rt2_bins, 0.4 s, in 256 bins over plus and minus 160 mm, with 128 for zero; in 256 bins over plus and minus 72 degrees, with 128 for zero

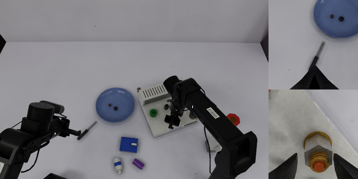R 301 -162 84, 1 2 -100, -94 35 0, 49. L 209 248 221, 56 -14 -82, -25 -97 0, 2. Camera -45 -5 877, 52 2 -85, 2 -100 -1

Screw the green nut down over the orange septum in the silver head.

0 132 153 150 128 128 194 97 128 128 128 128 128 128 251
